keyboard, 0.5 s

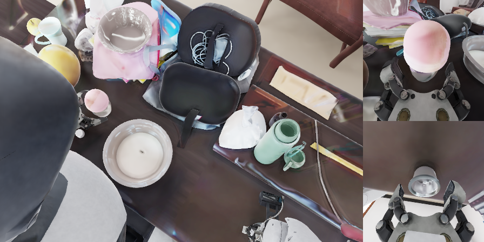R 251 960 -61, 0 100 0, 96 0 -29, 105. L -300 949 378, 81 15 57, 58 -2 -81, 112. Camera 1007, 0 95 32, 100 0 0

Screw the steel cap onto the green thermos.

R> f3 x71 L> d1 x1
